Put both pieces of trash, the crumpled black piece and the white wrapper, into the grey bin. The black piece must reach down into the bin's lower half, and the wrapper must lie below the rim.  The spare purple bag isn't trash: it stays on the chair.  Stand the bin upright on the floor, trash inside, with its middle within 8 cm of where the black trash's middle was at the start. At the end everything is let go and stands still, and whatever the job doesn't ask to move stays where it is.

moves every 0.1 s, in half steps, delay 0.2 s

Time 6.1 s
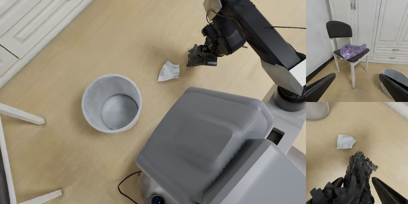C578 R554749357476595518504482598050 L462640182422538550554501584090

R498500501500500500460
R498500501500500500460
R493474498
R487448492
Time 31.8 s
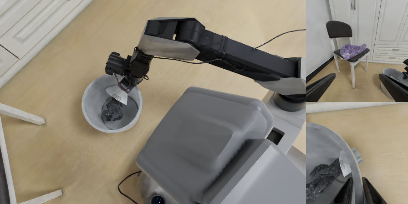C578 R477733319479597507562508578015 L462640182422538550554501584090

R500502500500500500486
R505484504497500502490
R511464509494498505490
R532444526493498508490
R539428543494500512490
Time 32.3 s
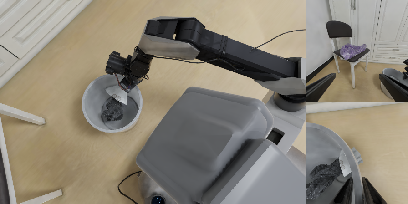C578 R480732320479598505562510578015 L462640182422538550554501584090

R544440557497502510490
R545460561499504508490
R545474559500504507490
R528480539
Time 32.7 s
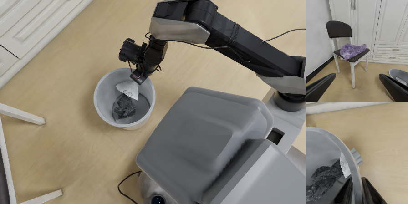C578 R490726327476597501560514579015 L462640182422538550554501584090

R533484535
R541486539
R549484551
R535486541
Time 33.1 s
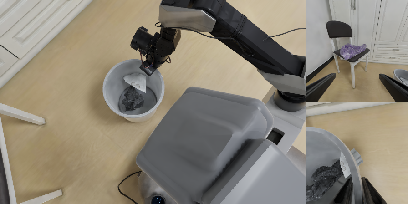C578 R498725334475597501560515579015 L462640182422538550554501584090

R534486537
R540486538
R549484551
R537488540
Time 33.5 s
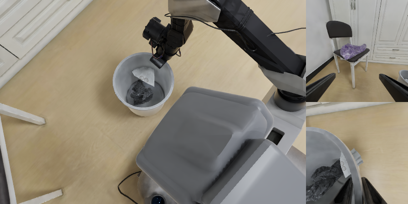C578 R507725341475597501560515579015 L462640182422538550554501584090

R536488538
R541486539
R554486550
R538488539
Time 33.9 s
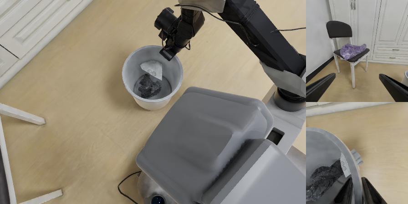C578 R516725349474597501560515579015 L462640182422538550554501584090

R536490538
R542488541
R558490549
R542492537
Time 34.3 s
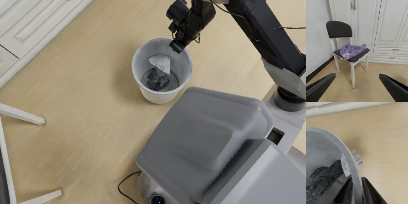C578 R525724356474597501559515579015 L462640182422538550554501584090

R540492535
R546494536
R560494548
R545496534
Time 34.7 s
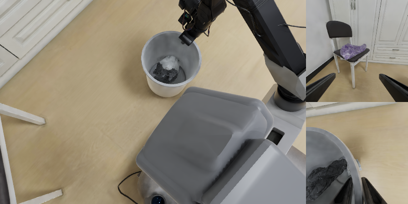C578 R532724362474596502559515579015 L462640182422538550554501584090

R540494535
R546494539
R560494548
R543494538
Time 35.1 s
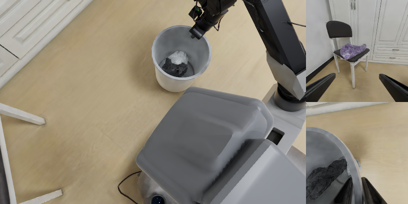C578 R543724370474597501559515579015 L462640182422538550554501584090

R540498535
R544500537
R556502543
R543500535
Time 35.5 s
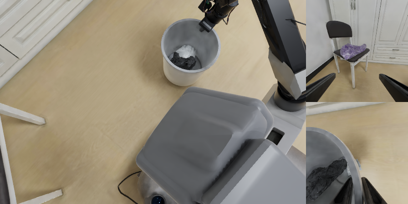C578 R551724376474597502560515579015 L462640182422538550554501584090

R527510523
R517520513
R514524509
R515522507
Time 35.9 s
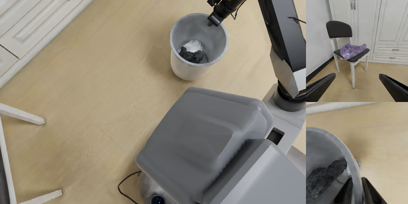C578 R559726383475597503561514578015 L462640182422538550554501584090

R510516507
R506512505
R504508505
R504506505
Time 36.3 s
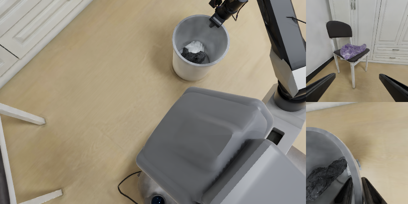C578 R562731384475597502561514578015 L462640182422538550554501584090

R504506505
R504506505
hold
hold
